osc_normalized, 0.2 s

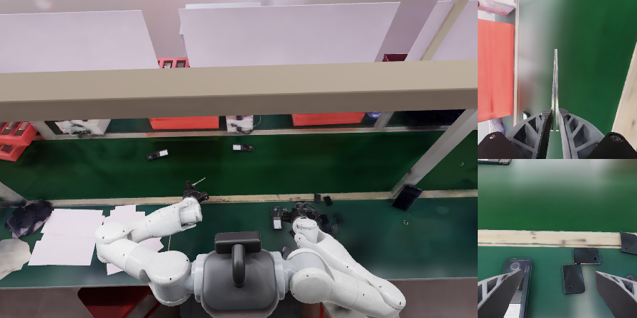R 346 -253 105, 70 1 -71, 2 -100 0, 71. L 493 236 96, 81 9 -58, -58 -11 -81, 6. Camera -172 -14 1354, 55 1 -84, -2 -100 -2

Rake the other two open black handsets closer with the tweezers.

[0.000, 0.000, 0.000, 0.000, 0.000, 0.000, -0.80, 0.216, 0.264, 0.084, 0.405, 0.001, -0.190, 1.00]
